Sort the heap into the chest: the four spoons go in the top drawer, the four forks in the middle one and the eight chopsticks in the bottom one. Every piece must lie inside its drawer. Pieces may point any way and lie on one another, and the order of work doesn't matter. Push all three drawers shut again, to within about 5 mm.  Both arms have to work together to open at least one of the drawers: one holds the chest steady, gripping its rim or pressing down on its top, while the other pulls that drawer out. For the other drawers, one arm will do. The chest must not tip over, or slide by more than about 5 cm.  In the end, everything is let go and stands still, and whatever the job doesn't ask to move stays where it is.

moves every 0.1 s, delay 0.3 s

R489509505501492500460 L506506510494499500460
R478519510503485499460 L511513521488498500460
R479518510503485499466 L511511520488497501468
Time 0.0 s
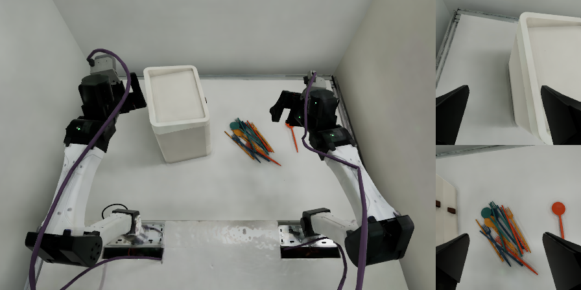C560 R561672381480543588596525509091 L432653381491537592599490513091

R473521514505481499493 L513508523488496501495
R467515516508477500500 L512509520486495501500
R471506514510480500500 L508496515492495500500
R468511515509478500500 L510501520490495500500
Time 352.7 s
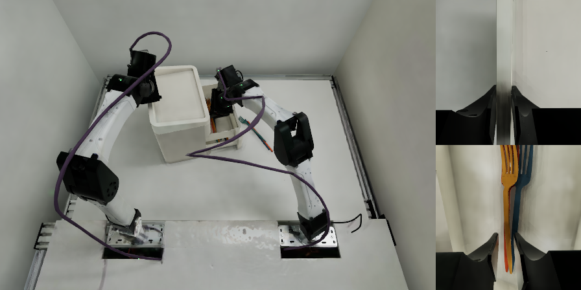C560 R498713407453580536588542521017 L443676398482570569597501524016

R498494500 L501506500
R499494500 L501506500
R499495500 L500506501
R500497500 L500506501
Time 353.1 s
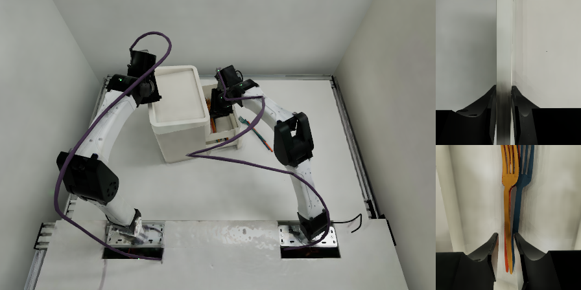C560 R498713407453580536588542521017 L443676398482570569597501524016

L500506500
L501506500
L501506500
L501506501
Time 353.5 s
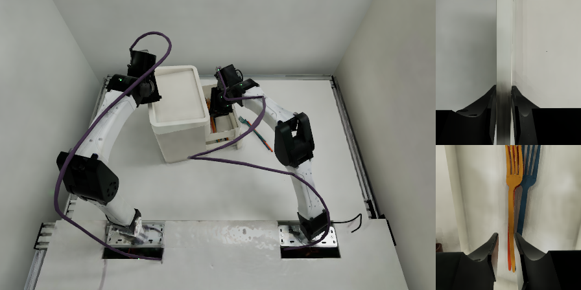C560 R498712407452579537588543522017 L443676398482570569597501524016

L501506500
L501506501
R502484501 L500506500
R504468501 L500506501
R511452503 L500506500
R517442506 L501506500
R531455506 L501506500
R543474505495500497500 L501506500
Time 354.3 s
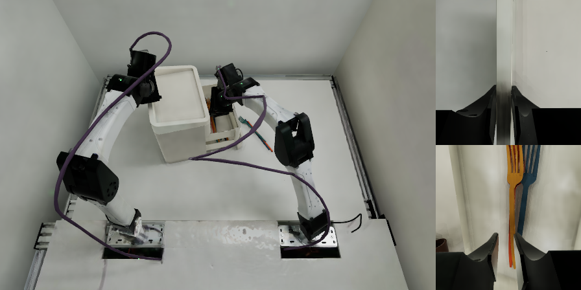C560 R498708407452579537588543522017 L443676398482570569597501524016

R545498502492499496500 L500506501
R547510501491498495500 L500506501
R544513501493496496500 L500506501
R541510502495494498500 L501506500
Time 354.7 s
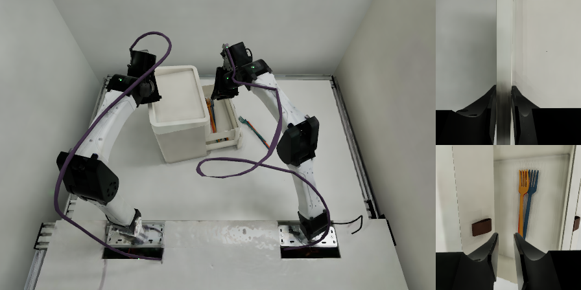C560 R504688411451575544587544522017 L443676398482570569597501524016

R541515500498491496500 L501506500
R543520497501488493500 L501506501
R538521495503487493500 L501506501
R530521496508483491500 L501506500
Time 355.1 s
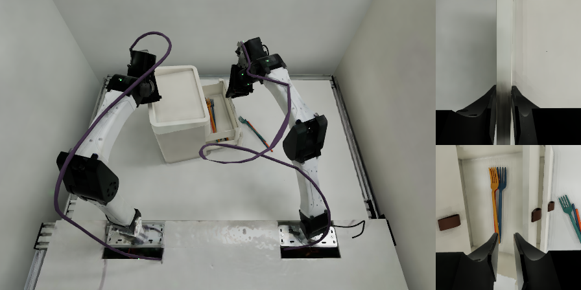C560 R517689413454579542589542519017 L443676398482570569597501524016

R524523498513480490500 L501506500
R520529497515478488500 L500506501
R520533498516477487500 L500506501
R520533502517477486500 L500506500
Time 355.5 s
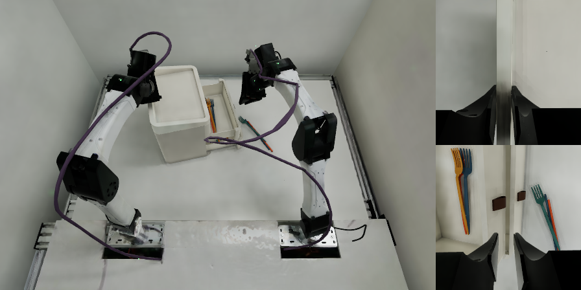C560 R530697411458583537590534526017 L443676398482570569597501524016

R520533505518478485500 L501506500
R518534506517481486500 L501506500
R515532508514484489500 L501507501
R512527510512488491500 L500506500
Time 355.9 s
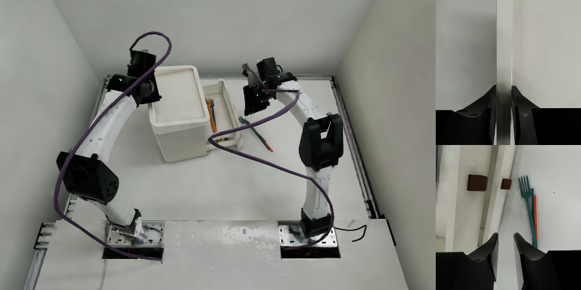C560 R535708405460584536586521546017 L443676398482570569597501524016

R509519512510491494500 L500506501
R506516510508493496500 L500506500
R505513509505495498500 L501506500
R503513507504497499500 L501506500
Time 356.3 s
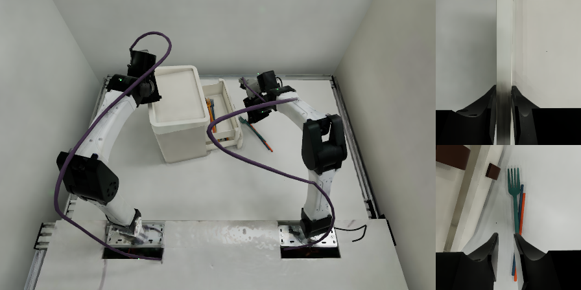C560 R539718404464585539581507559017 L443676398482570569597501524016

R503512506503498499500 L501506500
R503515504 L501506501
R504515503 L501506500
R504515504 L500506501
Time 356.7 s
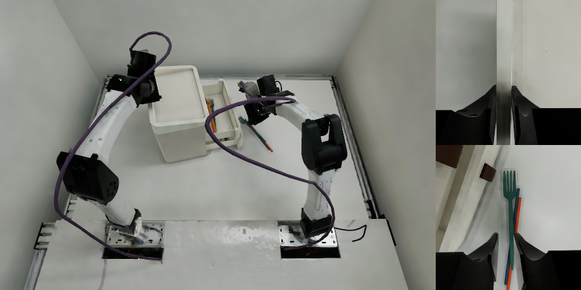C560 R539722405464583542579503562017 L443676398482570569597501524016

R504516503 L500506501
R504514502 L500506501
R504513502 L501506500
R504513501498498498500 L501506500
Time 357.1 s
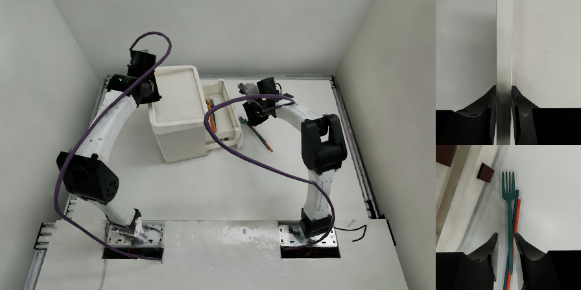C560 R539724406464582544579502562017 L443676398482570569597501524016

R504513501498498498500 L501506500
R504513501498498498500 L501506500
R504513501498498498500 L500506501
R505513500497499498500 L500506501
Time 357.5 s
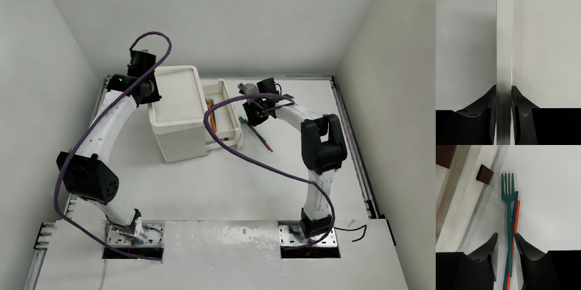C560 R539724406464582545579501562017 L443676398482570569597501524016

R504513501497499498500 L500506501
R505513501497499498500 L501506500
R504513501497499499500 L501506500
R504513500497499499500 L501506500
R504513500497499499500 L501506501
R503513500497498499500 L501506501
R503512500497498499500 L501506500
R503513500497498499500 L500506501
R503513500497498499500 L500507501
R503513500497498499500 L500506501
R503513500497498499500 L501506500
R503513500497498499500 L501506500
R502512500497499499500 L501506500
R502511500 L500506501
R501508500 L501506501
R501503500 L501506501
R500502501 L501506500
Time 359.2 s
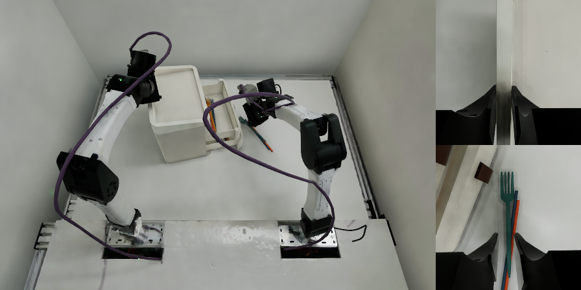C560 R540725406464582544578500563017 L443676398482570569597501524016

R500502501 L500506501
R500506501 L500506501
R500509502 L501506501
R499512503 L501506500
R499512503 L501506500
R499512503 L500506501
R499511502 L500506501
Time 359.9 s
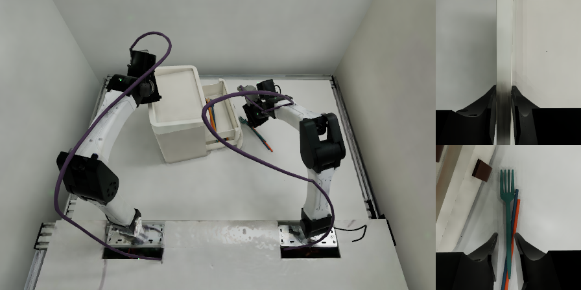C560 R540727406464583543578501563017 L443676398482570569597501524016

R499512502 L501506501
R500512501 L501506500
R500512499 L501506500
R501511497 L501506501
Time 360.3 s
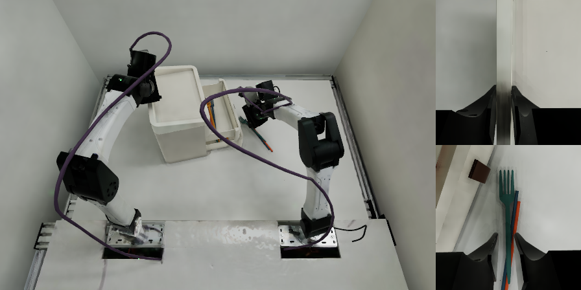C560 R540729407464583543578501563017 L443676398482570569597501524016

R501510497 L500506501
R501509497 L500506500
R501509497 L500506500
R501509497 L501506500
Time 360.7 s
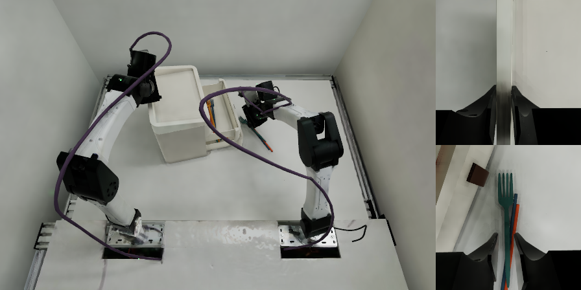C560 R539729408464583544578500563017 L443676398482570569597501524016

R501509497 L501506500
R501509497 L501506501
R501509497 L501506501
R501509497 L501506500
R501507498 L500506501
R500503499 L500506501
L500506501
L501506500
L501506500
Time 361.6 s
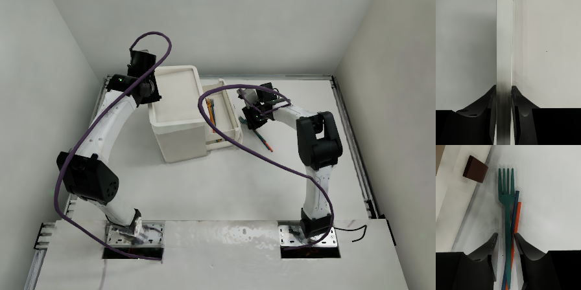C560 R540732407465583542578501563017 L443676398482570569597501524016

R499501500 L501506500
R500503500 L501507500
R500506500 L501506501
R500508500 L500506501
R500510500 L500506501
R500510500 L500506501
R499507500 L501506500
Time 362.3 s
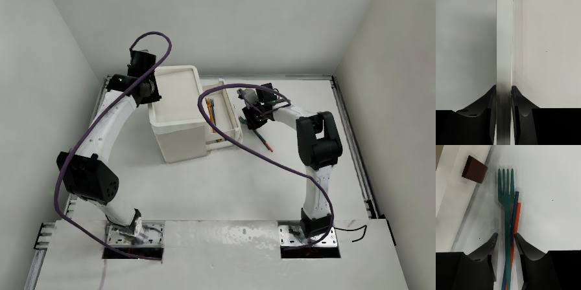C560 R540732407464583543578501563017 L443676398482570569597501524016

R499504500 L501506500
L501506501
L500506500
L500506501
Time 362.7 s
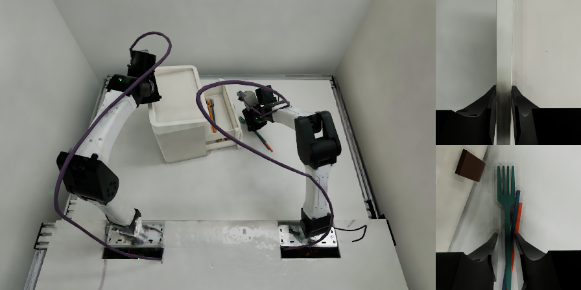C560 R540735407464583542578501563017 L443676398482570569597501524016

L501506501
L501506500
L501506500
L501506500
L500506500
R500501499500499500483 L500506501
R500501499500499500483 L500506501
R500501498499499500490 L501506500
